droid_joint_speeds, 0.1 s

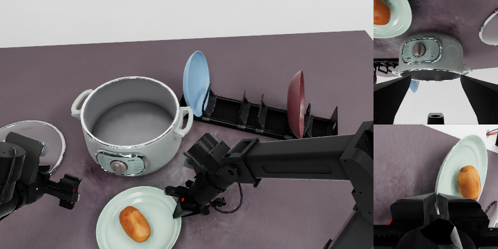R joints 43 91 50 -23 -30 44, 171 -13 42, -14 61 -78, -9 78 62, 4. L joints -34 35 43 -47 -8 -5, 207 218 184, 68 -31 -66, 41 91 -1, 77. Camera -165 -5 753, 65 -5 -76, -7 -100 1

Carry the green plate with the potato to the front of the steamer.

[0.00, 0.12, -0.10, 0.27, 0.00, 0.00, 1.00, 0.00, 0.00, 0.00, 0.00, 0.00, 0.00, 0.26]
